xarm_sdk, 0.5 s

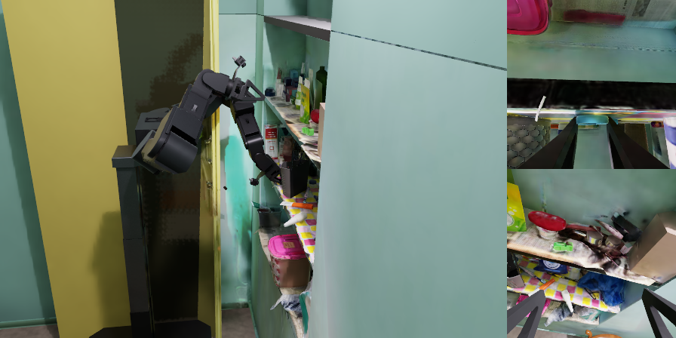R 345 -303 459, 93 0 -37, 10 -96 27, 99. L 516 93 14, 66 5 -75, -8 100 0, 29. Camera 128 -1757 758, 13 93 -34, 99 -14 0
right.set_servo_cartesian([345.5, -302.9, 458.6, 144.2, -62.8, 39.0])
right.set_gripper_position(845)
left.set_servo_cartesian([516.1, 93.5, 13.5, 179.8, 41.8, -175.8])
left.set_gripper_position(250)

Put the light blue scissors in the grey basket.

left.set_servo_cartesian([523.5, 101.8, 57.8, 185.7, 48.2, -169.8])
left.set_gripper_position(0)
